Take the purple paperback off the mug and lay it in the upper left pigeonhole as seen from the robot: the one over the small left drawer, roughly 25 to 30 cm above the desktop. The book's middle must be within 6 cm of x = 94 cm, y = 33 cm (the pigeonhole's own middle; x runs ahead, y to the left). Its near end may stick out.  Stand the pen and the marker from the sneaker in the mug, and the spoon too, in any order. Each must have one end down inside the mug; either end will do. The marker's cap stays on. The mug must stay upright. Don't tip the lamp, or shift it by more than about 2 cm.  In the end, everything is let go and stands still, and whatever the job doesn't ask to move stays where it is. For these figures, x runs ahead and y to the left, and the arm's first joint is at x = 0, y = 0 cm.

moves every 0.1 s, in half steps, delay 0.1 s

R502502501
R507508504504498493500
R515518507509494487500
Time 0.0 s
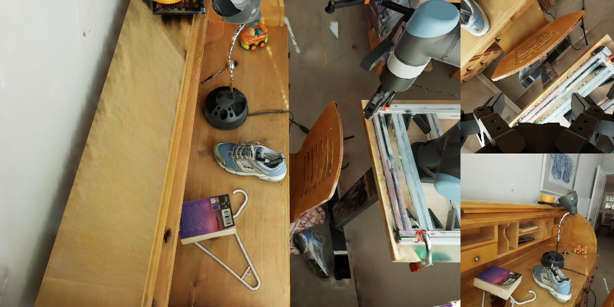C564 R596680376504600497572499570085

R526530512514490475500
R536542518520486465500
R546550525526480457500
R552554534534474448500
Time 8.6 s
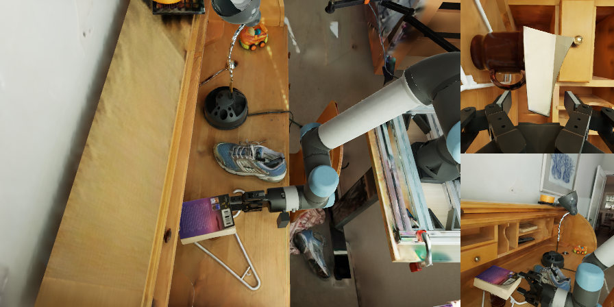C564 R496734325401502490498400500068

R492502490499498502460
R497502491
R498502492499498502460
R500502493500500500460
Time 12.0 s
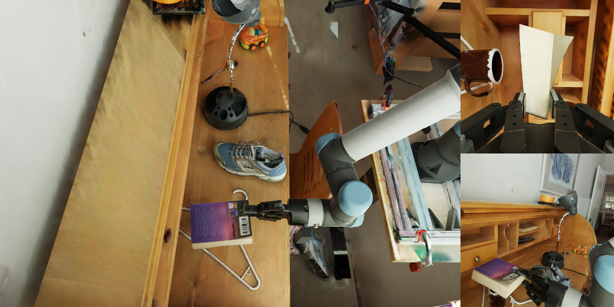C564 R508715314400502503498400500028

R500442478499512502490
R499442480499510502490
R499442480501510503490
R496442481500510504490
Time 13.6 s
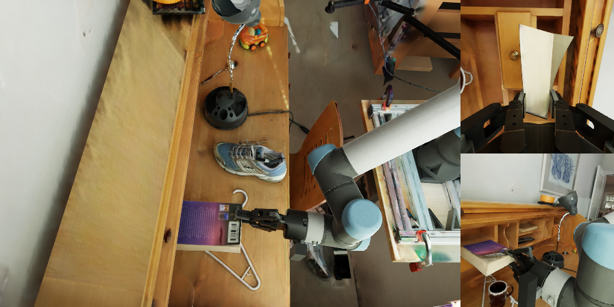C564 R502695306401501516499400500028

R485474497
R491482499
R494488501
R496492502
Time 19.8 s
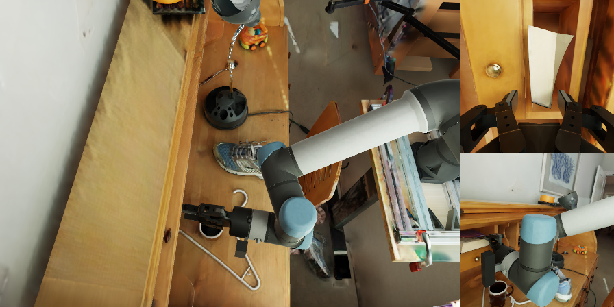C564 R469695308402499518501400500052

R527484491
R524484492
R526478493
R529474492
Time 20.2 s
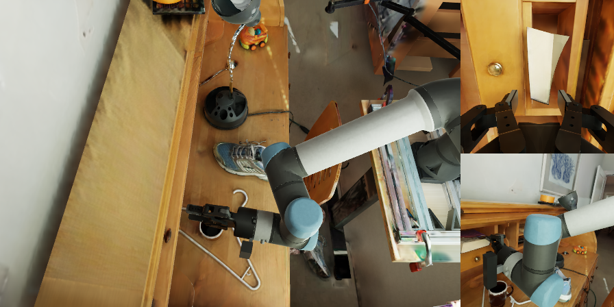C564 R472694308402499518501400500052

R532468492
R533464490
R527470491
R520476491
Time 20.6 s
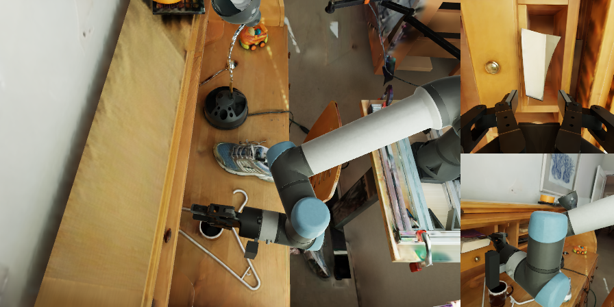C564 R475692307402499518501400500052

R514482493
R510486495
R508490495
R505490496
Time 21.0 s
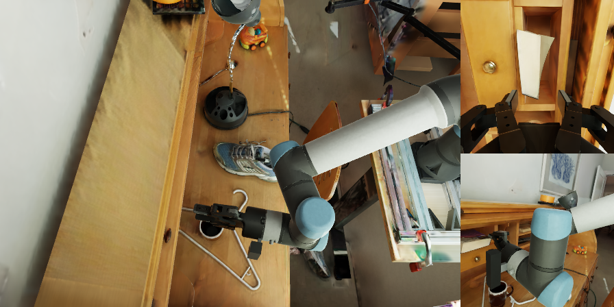C564 R477690307402499518501400500052

R505492496
R502494497
R501496498
hold
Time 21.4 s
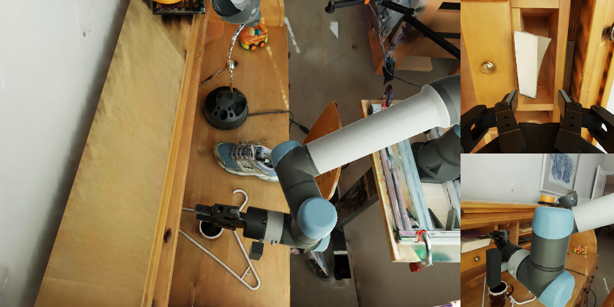C564 R478689306402498518502400500052

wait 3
R500500504502502501500
R500492514507508504500
R504482531513516506500
R510472551520528510500
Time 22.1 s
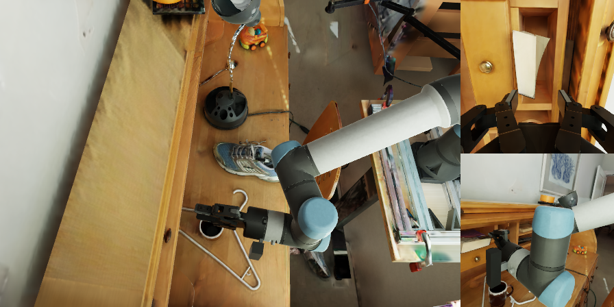C564 R478688307402498519502400499052

R518460571526542512500
R531452592532554513500
R546448606535566513500
R564450618533576507500
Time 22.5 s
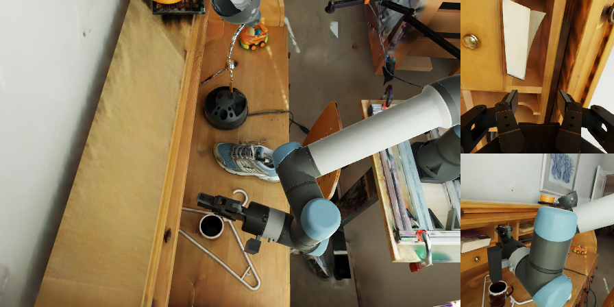C564 R479684315406490534506401488052

R581458624529584502500
R600472625525590495500
R615490620516592486500
R627510609507592478500
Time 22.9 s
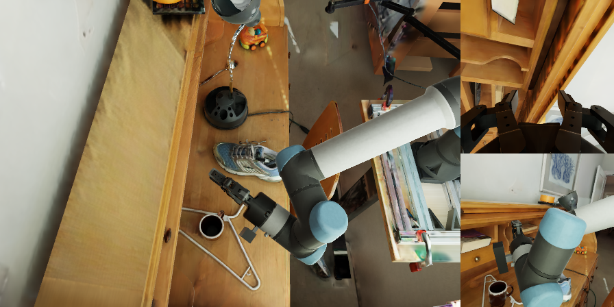C564 R488678330423482561502404473052

R634530594497590472500
R635550578486584467500
R631568559478576464500
R623580539470566462500
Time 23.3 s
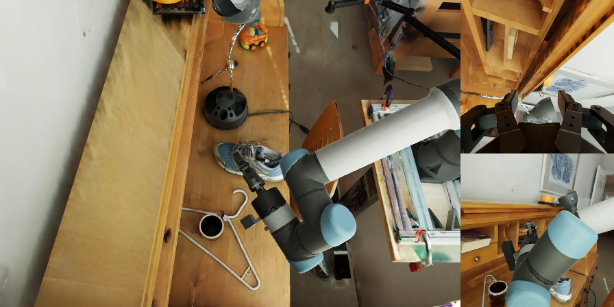C564 R504681342450488585482405475052

R610586521466556461500
R596586507465546463500
R578580498464534467500
R560568491468526472500
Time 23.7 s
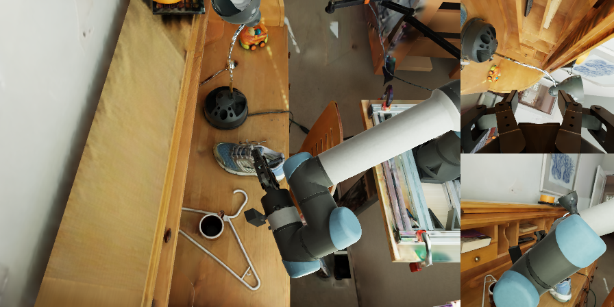C564 R518690346473505596463407495052

R541552491475516479500
R526534493484510487500
R515520495490506493500
R507510497495502497500
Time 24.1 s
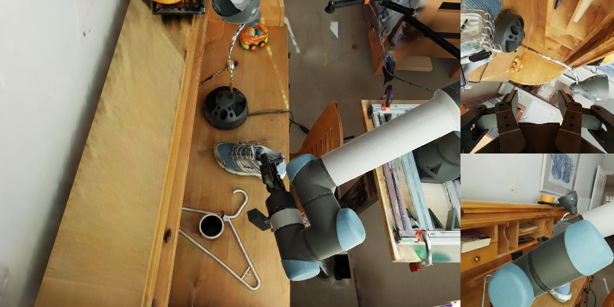C564 R523697345482518597454412508052

R504504498
hold
hold
hold
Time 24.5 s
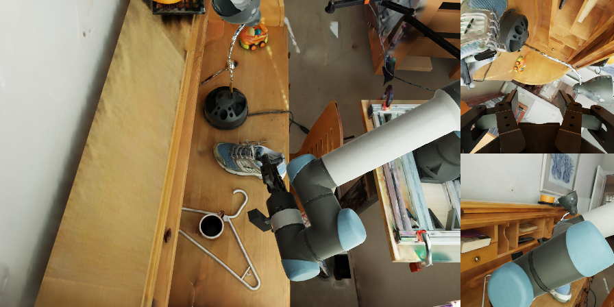C564 R524698345483520596453412510052

R502502504498502499500
R507510514494508498500
R516520530487514494500
R528532549478524490500
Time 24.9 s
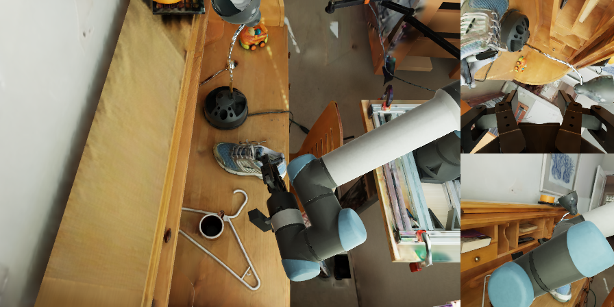C564 R525699345484521596453412511052

R536544566465532487500
R544558576455538485500
R549570579444542483500
R548578574433544483500
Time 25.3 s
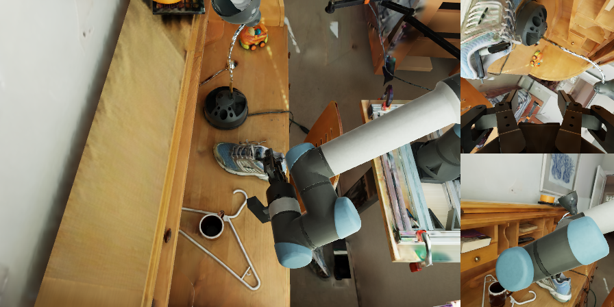C564 R529704352496534594451417528052

R543584566424542484500
R533586552415538488500
R520582539410532492500
R503574525406526498500
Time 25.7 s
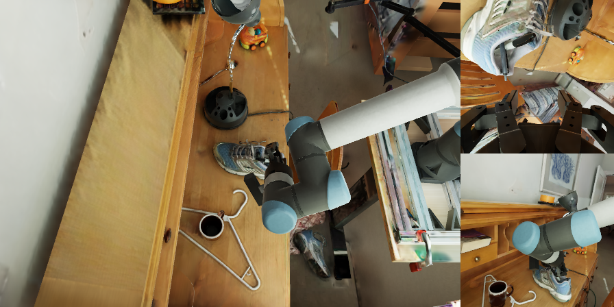C564 R534714360515560579453434559052

R484562514404520505500
R468546505404512512500
R452530500409506519500
R442514498414500525500
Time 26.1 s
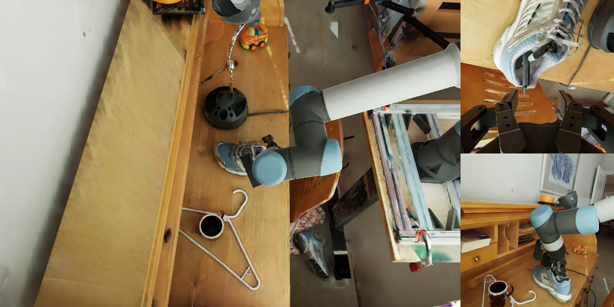C564 R534722361521585548460463584052

R437498497422496528500
R436488499433494530500
R442480501444494528500
R450478503458494525500
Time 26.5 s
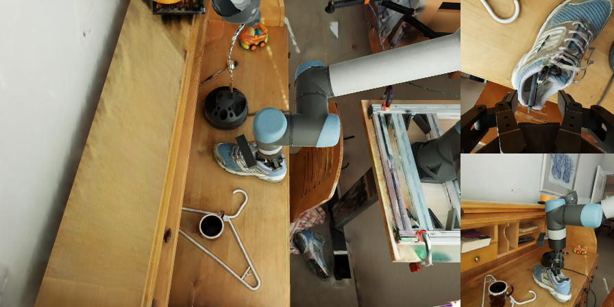C564 R527723360511598516462489592052

R463480505469496518500
R475486505481496511500
R487492506488498507500
R494496506495500504500
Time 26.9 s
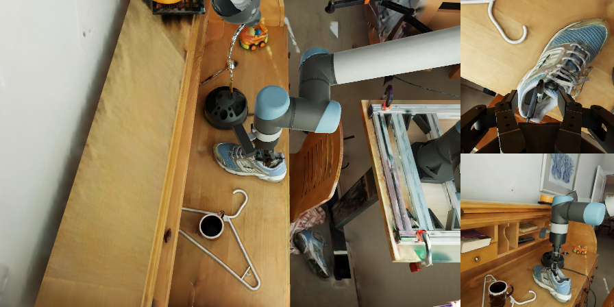C564 R522721360502600502460499592052

R497498505
R498500506
R498500506
R500502504
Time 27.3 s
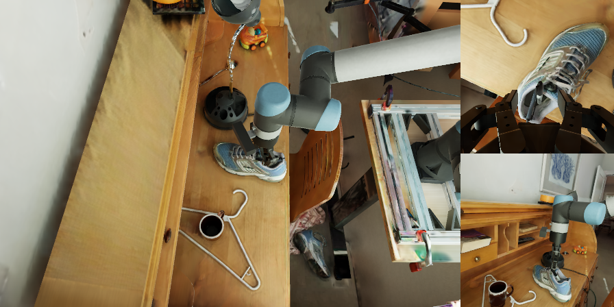C564 R521720360500600500460500592052

hold
hold
hold
hold
R500512500500498500473
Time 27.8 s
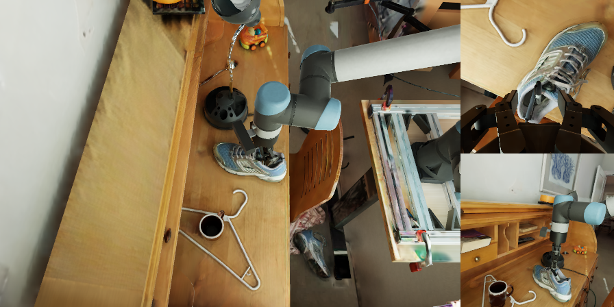C564 R521720361500600500460500592052

R497524501500498500473
R497536501500498500473
R497544501
R497550501500498500485
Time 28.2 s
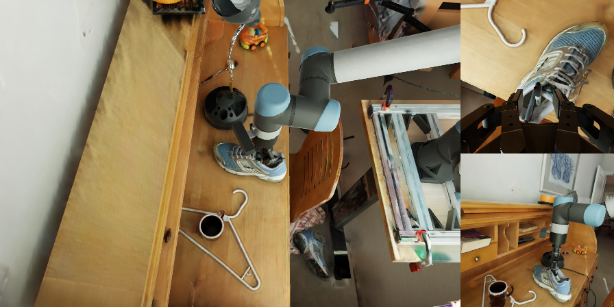C564 R521722361500600500460500592033

R500550500
R500548500
R500544500
R500534500499500497475
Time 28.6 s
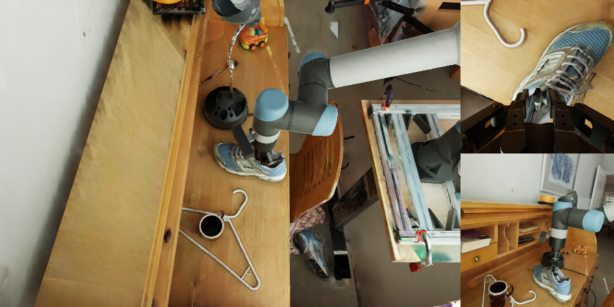C564 R521727361500600500460500591025

R500524500499500497475
R502516501499500497475
R502510501
R500508500500500500487
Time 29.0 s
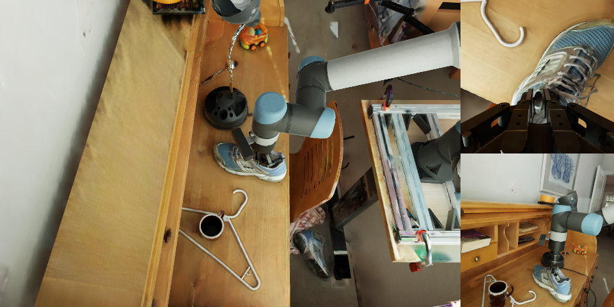C564 R521730361500600500460500591013

R500506500500500500488
R500506500500500500488
R503506499
R503506499
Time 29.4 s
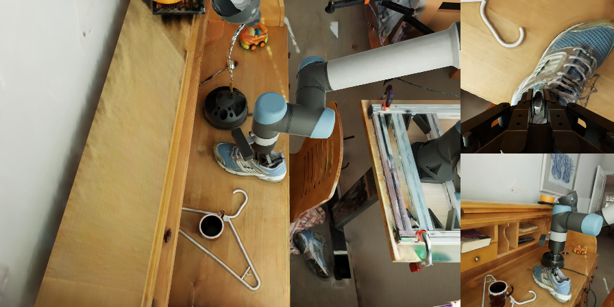C564 R521730361500600500460500591012

R503506499
R503506499
R495498497
R485490493
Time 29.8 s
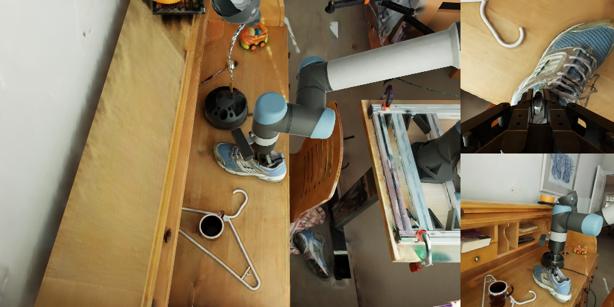C564 R521730361500600500460500591012

R479482489
R473476487
R469472485
R468470484
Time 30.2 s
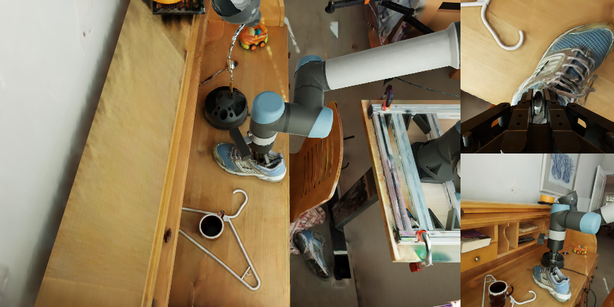C564 R519728360500600500460500592012

R467468481
R467466481
R470464483
R474464485499498502490
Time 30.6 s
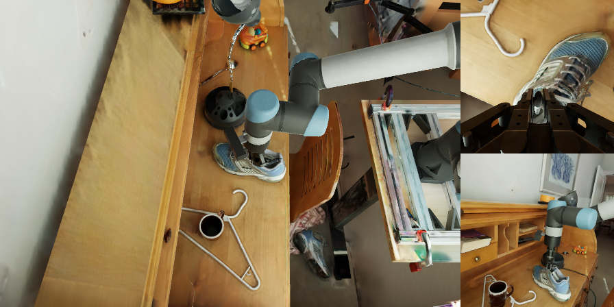C564 R515725359500600500460500592012

R482462488497498505490
R488460490496498507490
R495456492495498511490
R500452496494498513490
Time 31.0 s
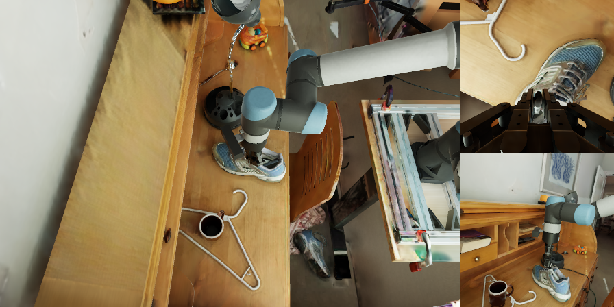C564 R513721358499600499460500592012

R503448499495500516490
R506448502495500516490
R508448503493500515490
R509448504492500516490
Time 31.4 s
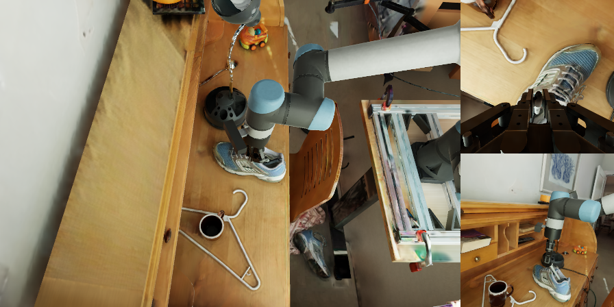C564 R513716358494600497460500591012

R511448502492500516490
R511448502492500516490
R511448502494500517490
R509448504495498516490
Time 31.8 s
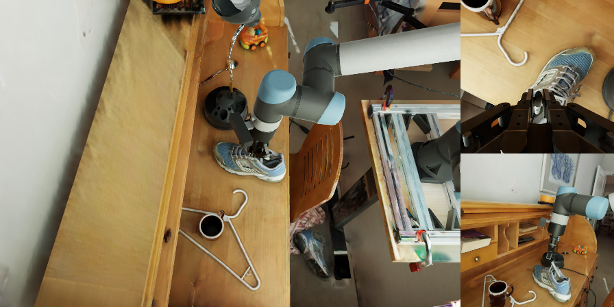C564 R514710358488599494460501592012

R508460503495498511490
R506470502497498508490
R504480500
R503488499
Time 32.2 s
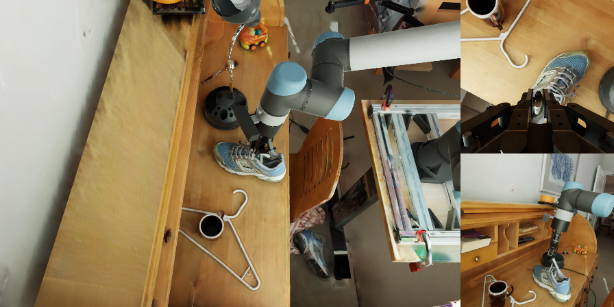C564 R515706359483598492459500591012

R501490498
R501492498
R501494498
R500496500
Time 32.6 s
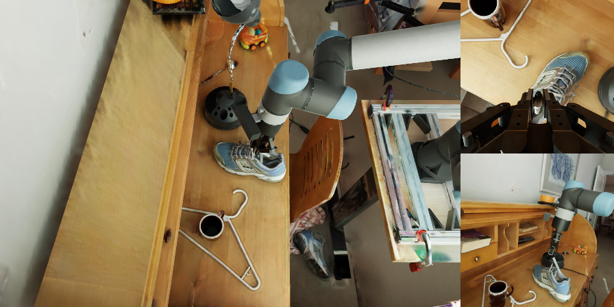C564 R516705359482598492459500591012

hold
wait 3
R477500480502498504490
R422496421511492517490
R354492332519484534490
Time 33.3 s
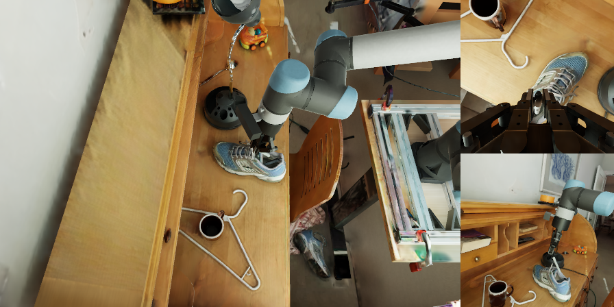C564 R515704358481598492459500591012

R364492338518486531490
R332490252520480546490
R373492299515484536490
R366490229513482546490
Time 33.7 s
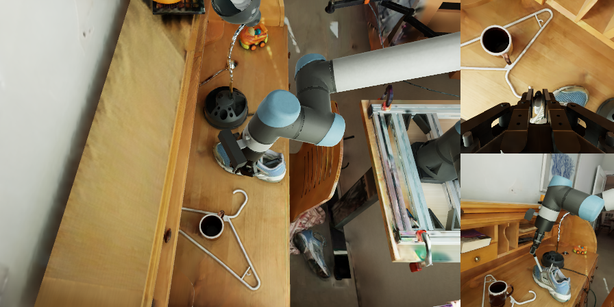C564 R498703339468595498454487588012

R402494287509486534490
R409494248505486539490
R439496308503490528490
R452498324501490527490
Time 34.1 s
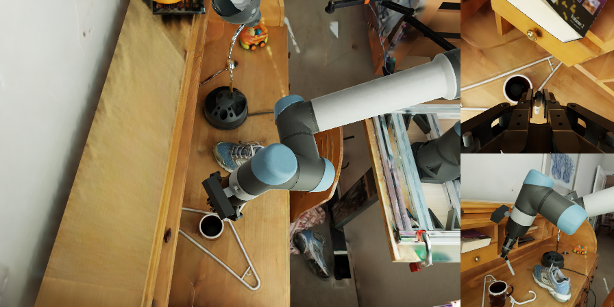C564 R485702311453588499452475584012

R472500377501494517490
R483502420500496512490
R493504452500498507490
R496506473
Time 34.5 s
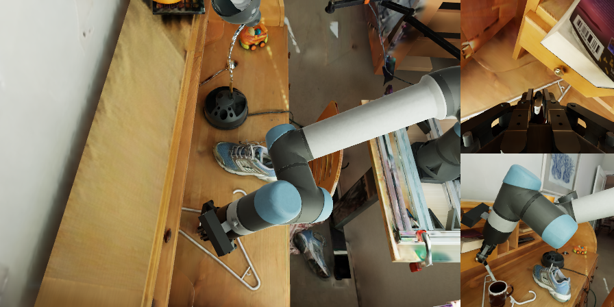C564 R480701295446584498452471583012

R498506484
R498506489
R498506492
R498504496
